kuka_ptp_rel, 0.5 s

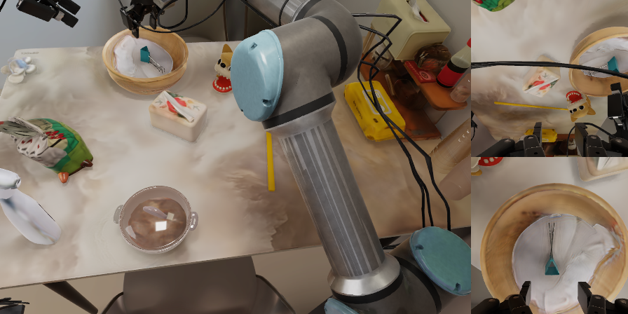R joints 114 -36 39 -106 -86 -15, 752 79 169, 18 15 -97, -64 77 0, 58. L joints 74 -79 93 -120 -133 68, 572 205 329, 0 -70 -71, 100 0 0, 42. Camera -120 -1 748, 56 -15 -81, -16 -98 8

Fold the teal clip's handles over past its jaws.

R: PTP_REL {A1 0.01, A2 0.06, A3 -0.13, A4 0.06, A5 0.00, A6 0.01}
R: GRIP(58.3)
L: GRIP(42.0)
